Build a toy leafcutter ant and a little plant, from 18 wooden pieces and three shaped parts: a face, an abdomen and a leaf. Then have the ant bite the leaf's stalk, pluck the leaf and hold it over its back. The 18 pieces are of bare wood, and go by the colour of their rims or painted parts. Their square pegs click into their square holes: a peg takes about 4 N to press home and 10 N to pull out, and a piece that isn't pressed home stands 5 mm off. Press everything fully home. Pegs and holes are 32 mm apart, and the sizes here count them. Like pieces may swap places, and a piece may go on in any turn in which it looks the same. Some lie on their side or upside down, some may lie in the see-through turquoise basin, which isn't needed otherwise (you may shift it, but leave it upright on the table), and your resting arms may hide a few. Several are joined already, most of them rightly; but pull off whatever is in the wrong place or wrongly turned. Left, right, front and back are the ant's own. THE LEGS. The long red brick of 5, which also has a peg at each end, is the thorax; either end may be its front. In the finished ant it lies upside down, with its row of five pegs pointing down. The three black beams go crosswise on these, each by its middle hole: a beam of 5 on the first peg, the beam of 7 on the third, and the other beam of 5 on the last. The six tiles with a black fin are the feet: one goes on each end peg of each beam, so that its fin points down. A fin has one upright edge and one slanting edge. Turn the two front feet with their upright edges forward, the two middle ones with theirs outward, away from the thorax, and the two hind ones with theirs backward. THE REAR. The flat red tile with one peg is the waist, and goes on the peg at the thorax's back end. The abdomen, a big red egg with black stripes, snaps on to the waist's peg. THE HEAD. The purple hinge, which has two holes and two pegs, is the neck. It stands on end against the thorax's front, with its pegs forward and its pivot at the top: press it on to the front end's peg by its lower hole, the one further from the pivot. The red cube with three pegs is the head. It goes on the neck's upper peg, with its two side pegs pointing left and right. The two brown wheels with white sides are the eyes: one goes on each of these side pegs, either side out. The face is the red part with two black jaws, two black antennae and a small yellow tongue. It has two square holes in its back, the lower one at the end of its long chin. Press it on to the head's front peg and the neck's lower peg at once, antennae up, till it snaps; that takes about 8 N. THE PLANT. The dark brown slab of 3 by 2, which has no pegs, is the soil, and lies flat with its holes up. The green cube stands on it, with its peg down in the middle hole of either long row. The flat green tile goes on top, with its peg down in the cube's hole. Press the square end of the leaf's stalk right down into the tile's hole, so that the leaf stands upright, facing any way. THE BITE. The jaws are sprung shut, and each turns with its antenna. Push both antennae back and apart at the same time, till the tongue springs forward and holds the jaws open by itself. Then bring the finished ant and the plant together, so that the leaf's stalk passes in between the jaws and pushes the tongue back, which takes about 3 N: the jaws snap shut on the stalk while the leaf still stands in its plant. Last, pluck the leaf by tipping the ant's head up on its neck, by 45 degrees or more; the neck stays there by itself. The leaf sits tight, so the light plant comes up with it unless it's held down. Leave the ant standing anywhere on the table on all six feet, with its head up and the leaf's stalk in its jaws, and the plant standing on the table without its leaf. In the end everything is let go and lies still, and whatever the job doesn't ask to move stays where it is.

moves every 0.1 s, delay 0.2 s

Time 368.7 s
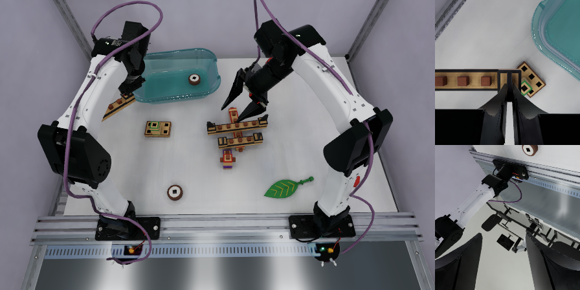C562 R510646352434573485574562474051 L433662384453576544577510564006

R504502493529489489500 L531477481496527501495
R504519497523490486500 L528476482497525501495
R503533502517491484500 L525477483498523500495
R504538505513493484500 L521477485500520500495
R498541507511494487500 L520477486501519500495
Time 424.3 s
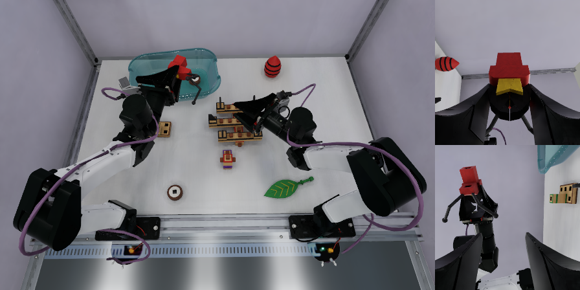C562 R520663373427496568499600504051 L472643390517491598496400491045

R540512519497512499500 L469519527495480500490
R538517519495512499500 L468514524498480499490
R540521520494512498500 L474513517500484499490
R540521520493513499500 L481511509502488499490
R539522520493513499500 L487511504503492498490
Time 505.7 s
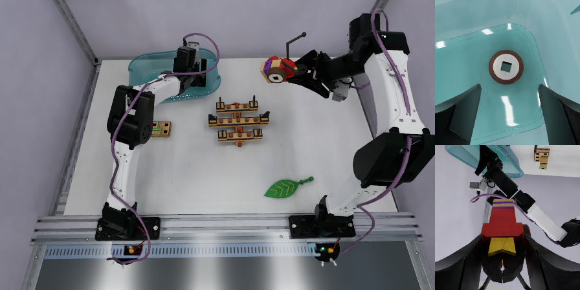C562 R555643386439572532473520406044 L477706441510558581599499489071

L500498501
L500498501
L500498501
hold
L500498501
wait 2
L500506507
L500512512
L500516515
L499517511
L499515508499499501500
L500509507
L501506507
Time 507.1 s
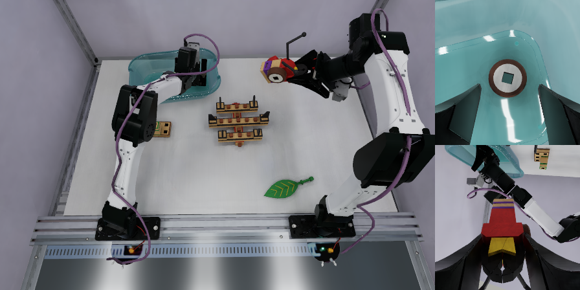C562 R555643386439572532473520406044 L477711445509558581599499490071

L500507506
L499508506
L499508506
L498508505
L498505503
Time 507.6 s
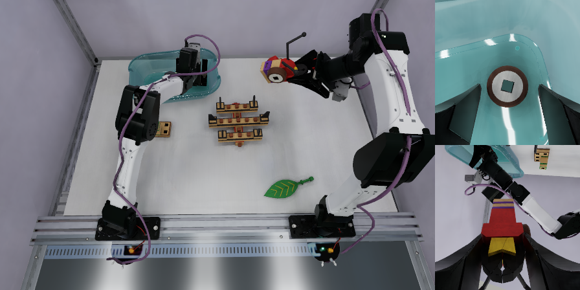C562 R555643386439572532473520406044 L477713448508557582600499490071

L499503501
hold
hold
hold
hold
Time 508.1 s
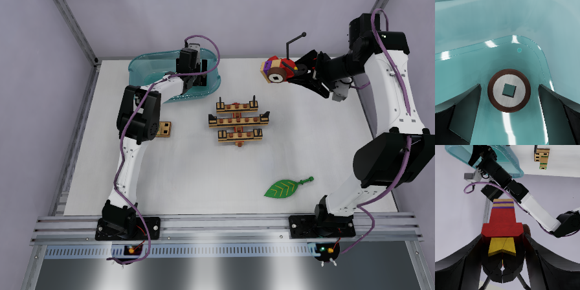C562 R555643386439572532473520406044 L477714448508557582600499491071

hold
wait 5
L500501500500500500467
L500501500500500500467
L500501500500500500475
L500500500500500500488
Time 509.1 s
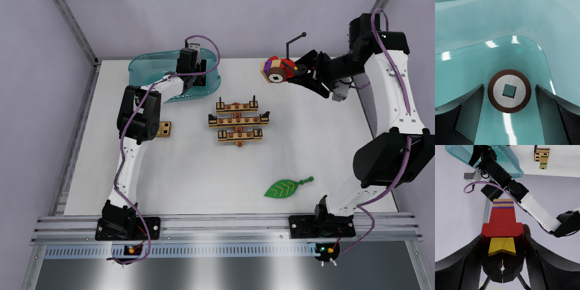C562 R555643386439572532473520406044 L477714448508557582600500490051

L500500500500500500488
L500501500500500500488
L500486500501500499490
L501472501
L501458502503500499490
L501445502504500498490
L500430499504500498490
L499414495503500499490
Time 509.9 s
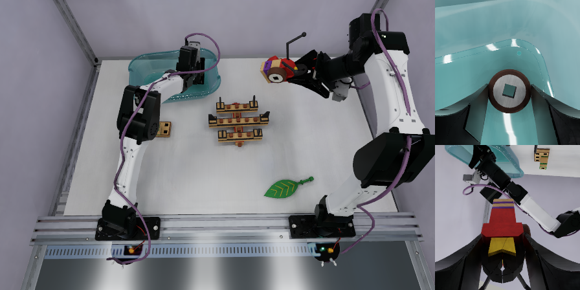C562 R555643386439572532473520406044 L477711449508557582600500490051

L500420496504500498490
L503420481504500498490
L505431464
L507450449
L508464442498500500490
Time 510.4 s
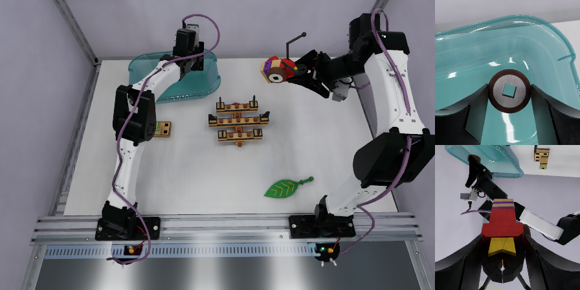C562 R555643386439572532473520406044 L477690449509554584600499491051

L511477442
L509488444
L504494445498498498490
L501494446500497497490
L500490448502497496490
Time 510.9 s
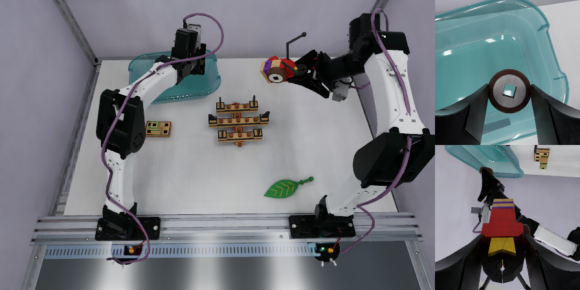C562 R555643386439572532473520406044 L480684430509558581599501488051

L499487450504497496490
L499488451504497496490
L497492452504497496490
L495496451504497496490
L493500451503497496490
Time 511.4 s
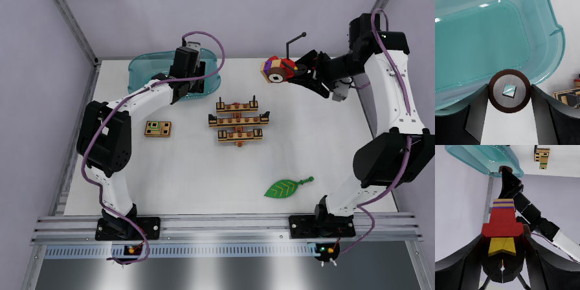C562 R555643386439572532473520406044 L479684410509558581599501488051

L491503452503497496490
L490504453503497496490
L489507454503497496490
L488510454503497497490
L487512455503497497490
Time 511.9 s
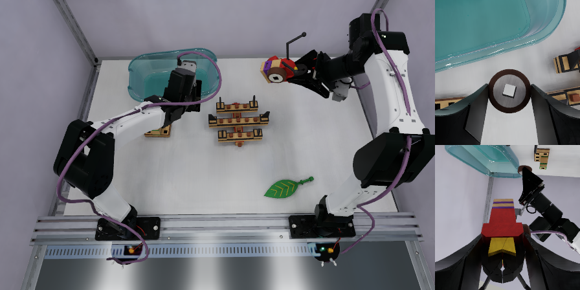C562 R555643386439572532473520406044 L476688394509558581599501488051

L486513456503497497490
L485516457502497497490
L484518458502497497490
L483520459502497497490
L483526462502497497490
